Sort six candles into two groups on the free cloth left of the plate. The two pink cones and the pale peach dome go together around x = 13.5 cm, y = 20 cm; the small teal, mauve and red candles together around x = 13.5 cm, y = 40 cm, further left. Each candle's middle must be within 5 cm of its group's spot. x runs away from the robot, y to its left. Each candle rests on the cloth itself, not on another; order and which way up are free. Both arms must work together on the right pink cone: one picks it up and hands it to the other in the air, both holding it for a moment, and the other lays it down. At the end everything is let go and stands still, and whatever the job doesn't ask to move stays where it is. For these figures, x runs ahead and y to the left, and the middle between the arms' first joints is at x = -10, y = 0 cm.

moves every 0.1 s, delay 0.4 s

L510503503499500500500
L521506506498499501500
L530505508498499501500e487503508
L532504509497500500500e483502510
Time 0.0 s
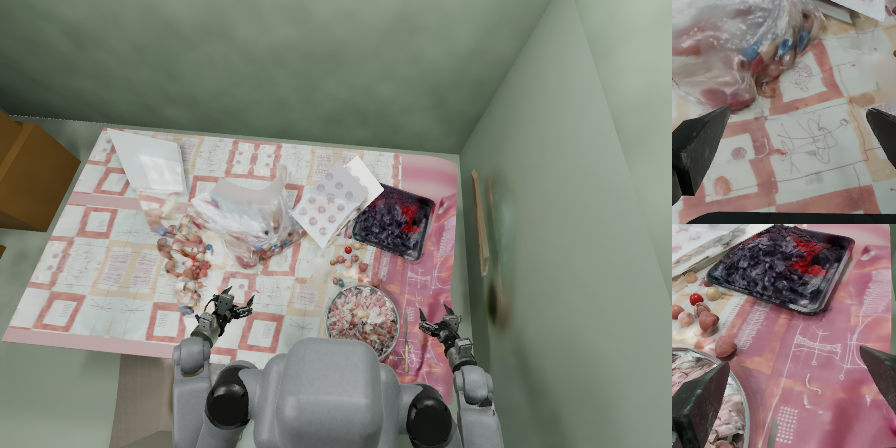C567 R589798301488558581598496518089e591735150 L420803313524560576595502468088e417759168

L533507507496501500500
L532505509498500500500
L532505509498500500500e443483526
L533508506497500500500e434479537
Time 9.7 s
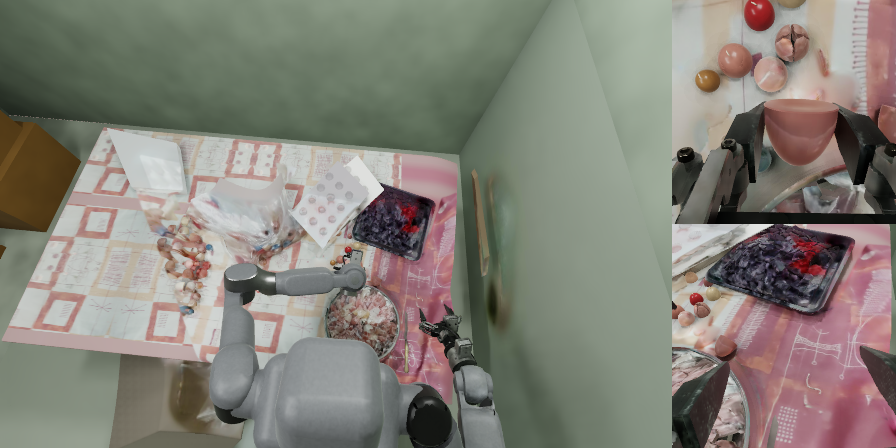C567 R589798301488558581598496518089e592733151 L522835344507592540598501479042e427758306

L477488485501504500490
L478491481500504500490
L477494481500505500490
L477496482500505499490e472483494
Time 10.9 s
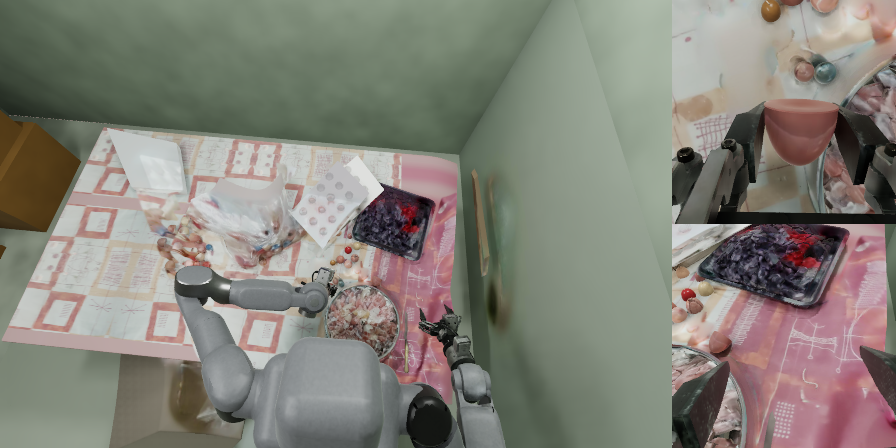C567 R590800301491560579599495515089e594733152 L496828325513591538594501465042e398743300

R476513518492505502471 L476510480499503501490
R476511521494505502471e542515557 L477510479499503500490
R476514519493504501479 L476510479499504500490
R478516518492504501493 L475510479499504501490
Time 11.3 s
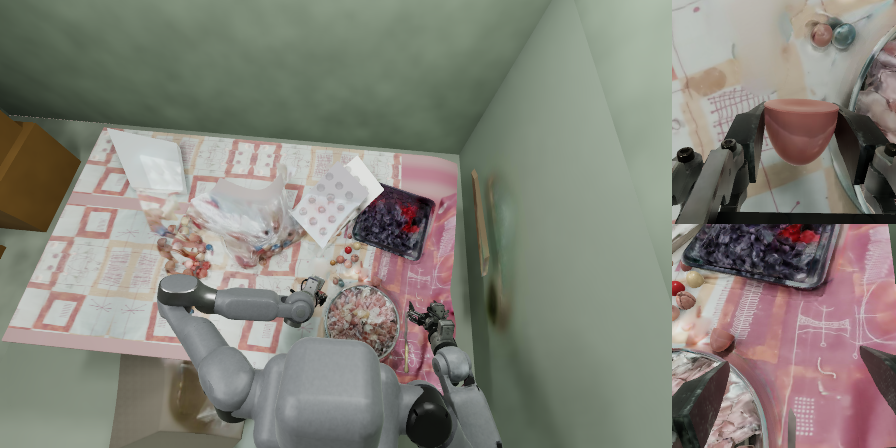C567 R583807307497569572600499505089e604743163 L487831318516591538591501460042e388741292

R477514520493505502500e513527559 L476510480499503500490
R480513521493505501500e505528558 L477510479499503500490
R480513520493505501500 L476510479499503501490
R479513521493506502500 L477510479499504500490
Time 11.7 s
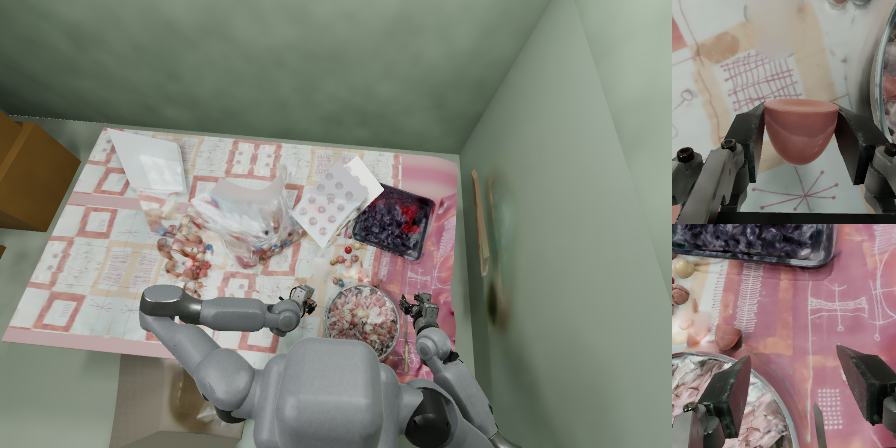C567 R575813313502578563600502494062e616754183 L478835311518591537589501455042e379738284

R477515521492506503500e485529552 L476510479499504500490e483491470
R480516521492506503500e488520553 L475511479499503501490e484491470
R483516521492507502500 L476510480499503501490
R482517519492507502500 L476509480500503500490
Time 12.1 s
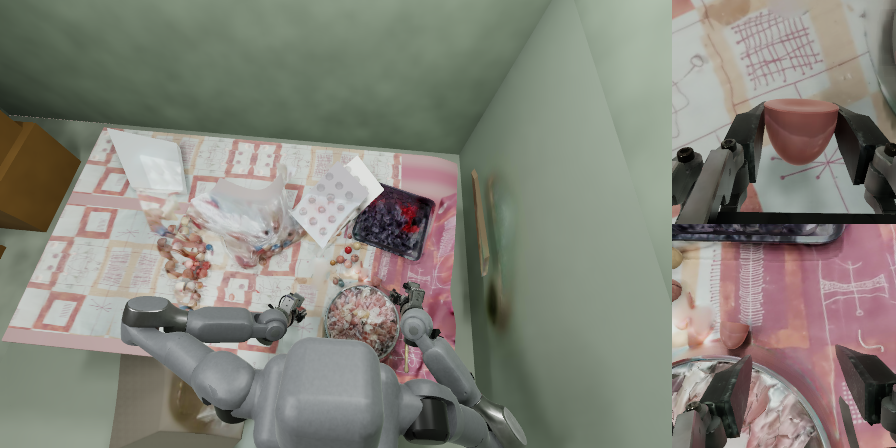C567 R567821319507586551599502483060e615768207 L468839303520591536587501450042e371733273

R481518519493506502500e515482561 L476512480500503500490
R487517518493505500500e520473561 L477515480499503501490
R497509513496502498500 L485510489
R496509512497502499500 L493513495
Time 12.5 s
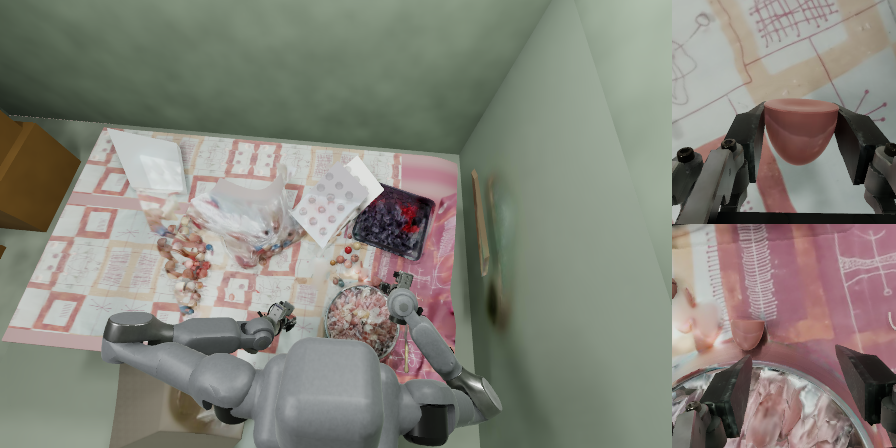C567 R559828325508592538596503472060e609776226 L458843296522591535584501445042e365728262

R492512509496503500500e498492527 L498516498500501500490
R492512509496503501500e499490528 L497518497
R496507508497502500500 L497512498
R498506507498502500500 L499508498
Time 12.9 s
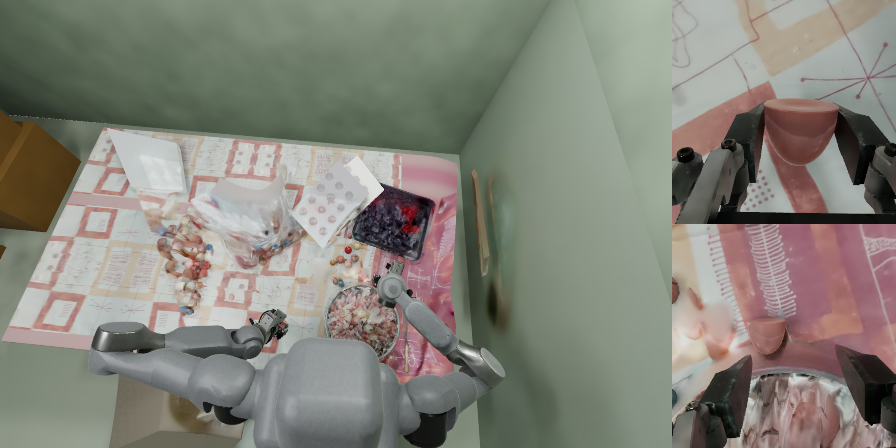C567 R554834330509595530594502466060e612771243 L452847290522591534582501442042e363725256

R495506506498502500500e501491518 L500506498
R496506504498502500500e504486520 L499506499
R499504506498500499500 L499505499
R499504505498501500500 L499504499
